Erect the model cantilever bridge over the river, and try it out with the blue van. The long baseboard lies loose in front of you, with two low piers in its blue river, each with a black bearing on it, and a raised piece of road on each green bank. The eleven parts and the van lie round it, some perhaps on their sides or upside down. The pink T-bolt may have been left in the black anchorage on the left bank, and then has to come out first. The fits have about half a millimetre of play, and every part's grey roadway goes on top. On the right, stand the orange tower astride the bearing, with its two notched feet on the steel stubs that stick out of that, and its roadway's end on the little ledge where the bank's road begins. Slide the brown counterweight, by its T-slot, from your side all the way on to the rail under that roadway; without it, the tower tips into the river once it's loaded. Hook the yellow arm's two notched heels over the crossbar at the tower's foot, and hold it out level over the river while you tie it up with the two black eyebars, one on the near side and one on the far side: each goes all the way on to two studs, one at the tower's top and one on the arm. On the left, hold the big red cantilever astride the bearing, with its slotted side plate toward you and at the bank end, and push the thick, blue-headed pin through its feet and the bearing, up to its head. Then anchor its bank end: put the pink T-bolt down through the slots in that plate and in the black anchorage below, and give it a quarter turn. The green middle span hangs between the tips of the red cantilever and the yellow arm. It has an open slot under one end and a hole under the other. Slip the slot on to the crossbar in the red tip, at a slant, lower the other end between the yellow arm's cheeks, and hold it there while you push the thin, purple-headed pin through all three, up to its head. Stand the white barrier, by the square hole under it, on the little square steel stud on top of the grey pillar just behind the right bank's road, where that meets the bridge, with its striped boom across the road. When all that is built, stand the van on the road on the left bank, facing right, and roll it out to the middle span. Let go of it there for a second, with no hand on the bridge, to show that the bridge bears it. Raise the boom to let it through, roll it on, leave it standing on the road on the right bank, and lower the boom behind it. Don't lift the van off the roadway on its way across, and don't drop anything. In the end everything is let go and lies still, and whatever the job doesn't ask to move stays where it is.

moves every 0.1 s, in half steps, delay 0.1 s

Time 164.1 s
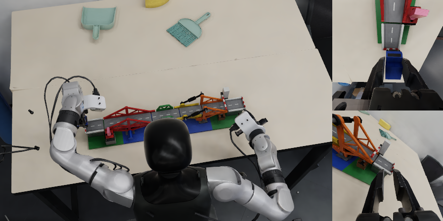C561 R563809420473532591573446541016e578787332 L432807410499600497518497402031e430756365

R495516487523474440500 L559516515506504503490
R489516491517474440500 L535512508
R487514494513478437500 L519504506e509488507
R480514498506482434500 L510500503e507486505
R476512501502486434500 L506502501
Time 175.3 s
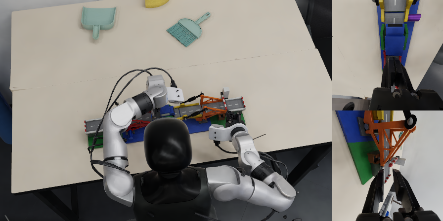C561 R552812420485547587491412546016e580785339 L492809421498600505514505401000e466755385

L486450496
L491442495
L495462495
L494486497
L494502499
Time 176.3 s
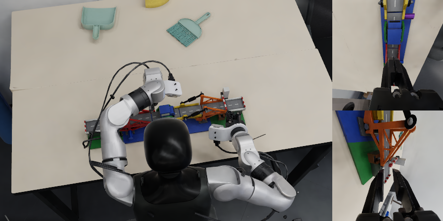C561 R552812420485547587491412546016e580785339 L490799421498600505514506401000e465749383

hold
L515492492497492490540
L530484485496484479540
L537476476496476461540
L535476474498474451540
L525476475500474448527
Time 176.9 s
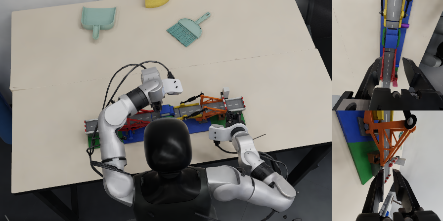C561 R552812420485547587491412546016e580785339 L493796419511599505525502403050e462750383

L523478475504476448512
L515476478508480451500
L510474481510482453500
L506472485511484455500e440540477
L500472486513484457500e441538471
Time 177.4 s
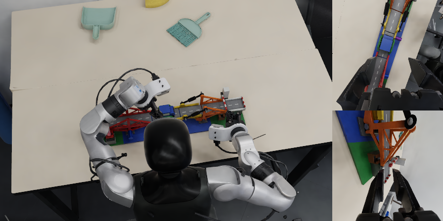C561 R552812420485547587491412546016e580785340 L493795415542590513544492411069e447760380

R499500510 L494474483513484455500
R498502520 L492476481515486455500
R499506526 L475470487521482454500
R499510524 L463466488525478455500
R499510524 L449466488527476459500e431522397
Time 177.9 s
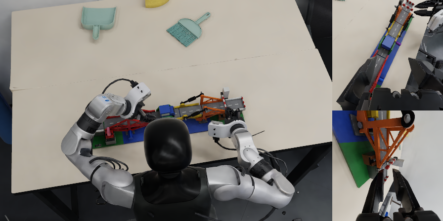C561 R551811423485546588491411545016e580786342 L487795413561575527555484418069e435771372

R497510524 L443464489528476463500e441506388
R498496518486500498500 L429466488528476471500
R499480510476500497500 L427466487525478475500
R499464510466500494500 L405464487526474487500
R498452514464500496500 L391462487525470495500
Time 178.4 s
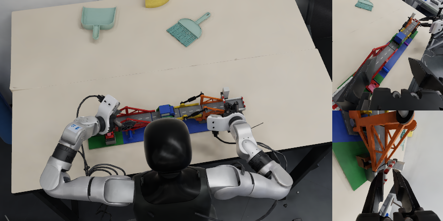C561 R551810427485554583489416553016e579785350 L467796409565556552571478434069e422773345

R499456522462502496500 L377464484521468509500
R501466524458504495500 L371462483520468516500
R502480530457504493500 L378474476513470524500
R504488531455504493500 L389488469507474527500
R506500533457504493500 L415494470503482527500
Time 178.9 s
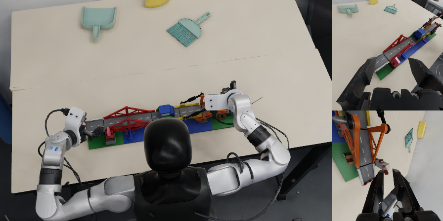C561 R549799434488573567486432572016e577776366 L440795403546555569587488452069e421773327

R502506532459504493500 L433498472501486524500
R503510527466504494500 L464496482502492516500
R505508523473504493500 L485496490501498508500
R511504513485502494500 L500496496
R507498509494502497500 L502498496
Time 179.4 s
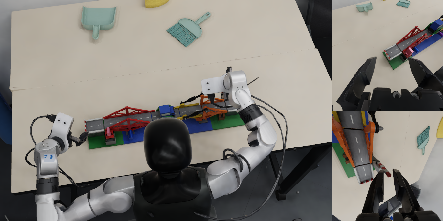C561 R547799440491588546484453587016e569772378 L429795399533560573591500459069e423774322

R508490499504502498500
R505480493510502501500 L502498498
R503458494510500501500e516470488 L504500498
R500430502510500503500e508454497
R496448502
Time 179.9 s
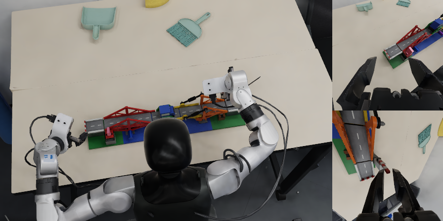C561 R549796440493587548483451586016e570771378 L429795399533560573591500459069e423774322

R496480500
R502492500
R502490502
R500488502
R502488502
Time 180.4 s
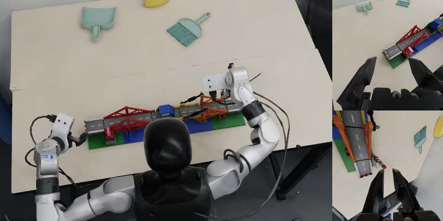C561 R548793439492587548483451586016e570767378 L429795399533560573591500459069e423774322

R502490502
R502494502
R500496502
hold
hold
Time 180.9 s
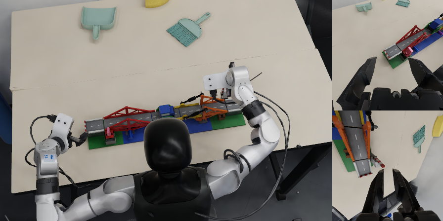C561 R549792440492587548484451586016e570766378 L429795399533560573591500459069e423774322

hold
R475494493497492512484
R451492486493484521484
R406500481488478537495
R370512479481474546500
R346520474474480549500
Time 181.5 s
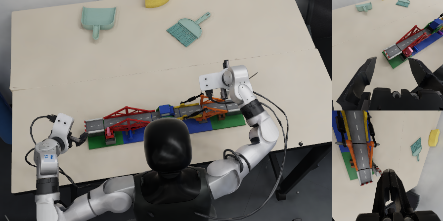C561 R538792437475587543483453587000e568767380 L429795399533560573591500459069e423774322

R344518472471488545500e447514538
R347510462466498534500e437502541
R351510452461502524500
R363526446461508506500
R381536446465512492500
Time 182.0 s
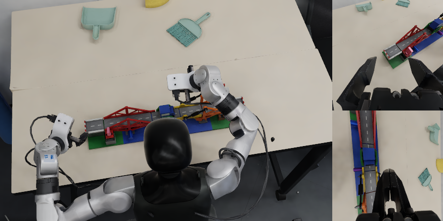C561 R504793430448583521489469595000e555770388 L429795399533560573591500459069e423774322

R415560454470512478500
R440576461475512471500
R471580474485510472500
R488572482493506475500
R501546494500502484500e486504500
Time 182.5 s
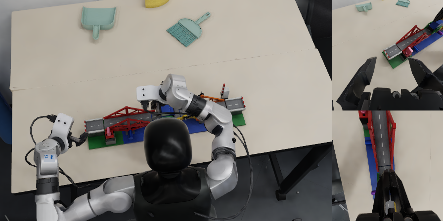C561 R487805420460592506492491599000e538770392 L429795399533560573591500459069e423774322

R500524496501500490500
R500510496
R498504498
hold
hold
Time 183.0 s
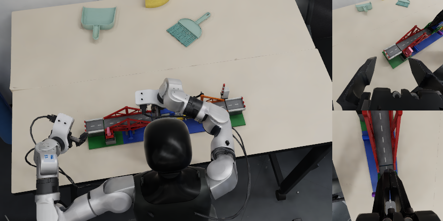C561 R487810420465594506493491599000e536771392 L429795399533560573591500459069e423774322

hold
hold
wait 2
R506500501
R514498502
R518498502
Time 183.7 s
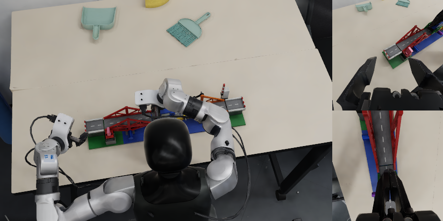C561 R488810420466594507493490599000e536771392 L429795399533560573591500459069e423774322

R520502502
R524502503
R532502504498500498500
R540502505498500496500
R544502503499498494500
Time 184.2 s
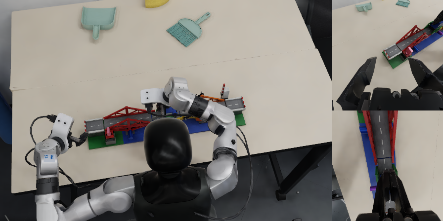C561 R493809421467594507493490599000e541770392 L429795399533560573591500459069e423774322

R552504504499498492500
R558504507499500490500
R566504508499500490500
R572504508499500488500
R575504511501500488500e546478487
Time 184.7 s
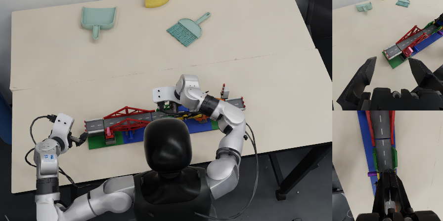C561 R505809423473596507492490599000e548768391 L429795399533560573591500459069e423774322

R575504511501500488500e542476487
R573504509499500488500
R568504506499498490500
R570502508499498490500
R573502511499500488500
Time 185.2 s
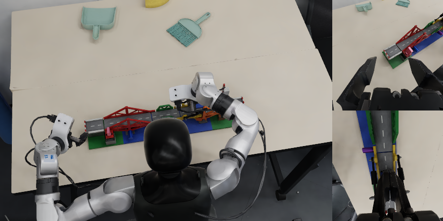C561 R520809425481598509490489599000e557765388 L429795399533560573591500459069e423774322

R571504512499502488500
R571504514501502488500
R569504512501502488500
R567504512501502488500e520482486
R561504509501502490500e516482488
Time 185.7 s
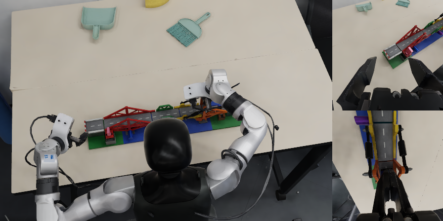C561 R534809428489599509488490599000e562763385 L429795399533560573591500459069e423774322

R558504507499502492500
R548506504499502494500
R546502505499502494500
R534502504
R534502504
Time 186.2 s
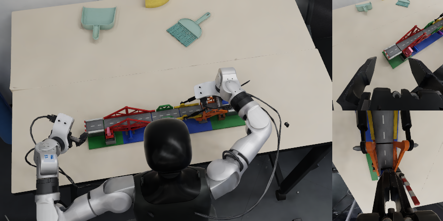C561 R543809429494599510487490599000e564761383 L429795399533560573591500459069e423774322

R532502504500504496500
R532502504501504494500
R530504502501504494500
R530504502499504494500
R530502502498504496500e502488496
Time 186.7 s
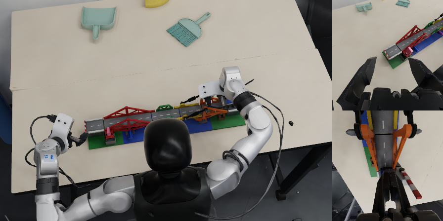C561 R547809430496599510487489599000e565760383 L429795399533560573591500459069e423774322

R528502503e500486498
R522504499
R518508498
R512504499
R510502499
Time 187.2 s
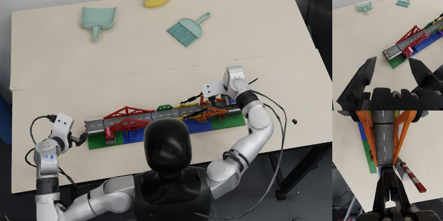C561 R551809431499599510486490599000e565759383 L429795399533560573591500459069e423774322

R506502499
R506502499
R506502499
R506502499
R504502498
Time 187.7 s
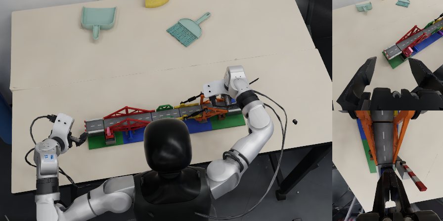C561 R551809431499599510487490599000e565759383 L429795399533560573591500459069e423774322

R504502498
hold
hold
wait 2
R492484499
R484468496
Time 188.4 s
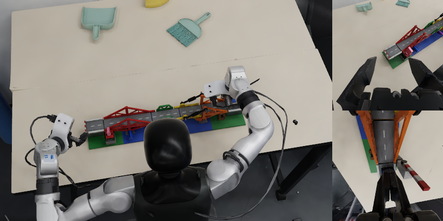C561 R552810431499600510488490599000e565758382 L429795399533560573591500459069e423774322

R484448496
R490436497
R496434504506498499526
R501436510514496500526
R500454520516494500518
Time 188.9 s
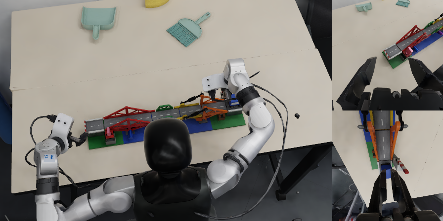C561 R550798431498599511488489599015e564754382 L429795399533560573591500459069e423774322

R495468528516492500500
R492486533514492500500e487488507
R492496535516492500500e487490507
R493506521508494501500
R495508507
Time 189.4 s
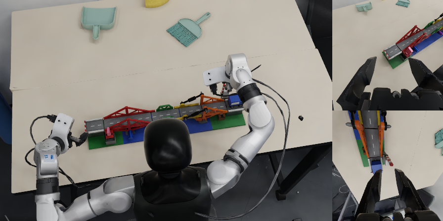C561 R550793436497597522484478596025e564751382 L429795399533560573591500459069e423774322

R494502503
R494500501
R496500502
R496500502
R496500502
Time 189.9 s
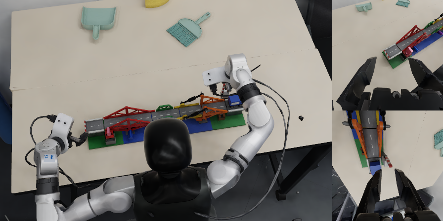C561 R549794437496597522483477596025e563751382 L429795399533560573591500459069e423774322

hold
hold
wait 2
R500510504
R497522506500504500500
R500530500502504500500
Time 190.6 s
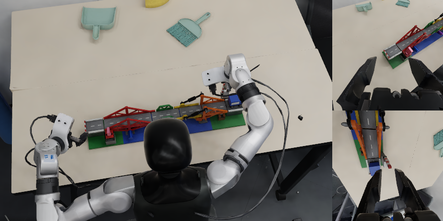C561 R549795437496597523483477596025e563752382 L429795399533560573591500459069e423774322

R501532492504506500500
R505524472510502501500
R507516459514502504500
R508516451514500504500
R497522453516498504500
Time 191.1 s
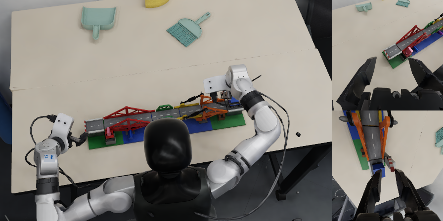C561 R551800433496595529486470594025e569753377 L429795399533560573591500459069e423774322

R497528459516498502500
R498532462516498502500
R498538468516498502500
R499542472518498502500
R500542480516498502500
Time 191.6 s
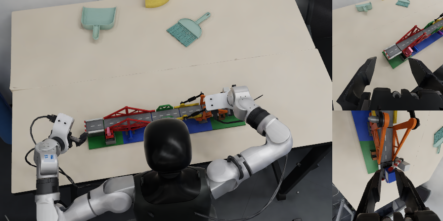C561 R551806425494591541486459590025e576753369 L429795399533560573591500459069e423774322

R502540486512500501500
R501530492510500501500
R501522494506500501500
R503512494
R504508496
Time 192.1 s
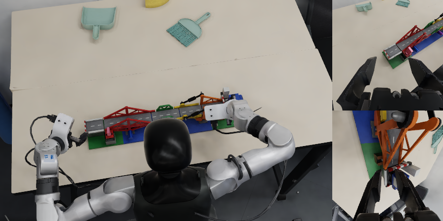C561 R550813423492587548486451586025e577754366 L429795399533560573591500459069e423774322

R505492495500500500534
R505476493500500500534
R504460482498500500521
R501450474
R504446464
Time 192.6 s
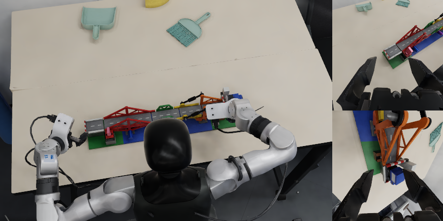C561 R551808422492587549487451586059e578753364 L429795399533560573591500459069e423774322

R505446460
R501466472
R498488484
R499502494
R502502496
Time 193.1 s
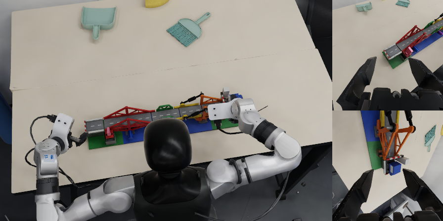C561 R552800417492587548487451586059e579750358 L429795399533560573591500459069e423774322

R502502496
R502502496
R502502498
hold
hold
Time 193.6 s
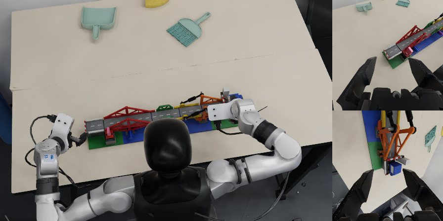C561 R551800416492587548486451586059e579750357 L429795399533560573591500459069e423774322

hold
hold
hold
hold
hold
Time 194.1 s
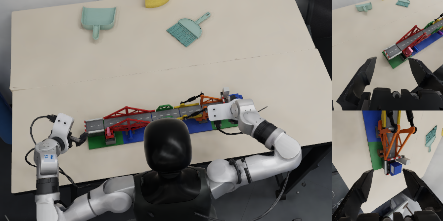C561 R551800416492587548486451586059e579750357 L429795399533560573591500459069e423774322

hold
hold
hold
hold
hold
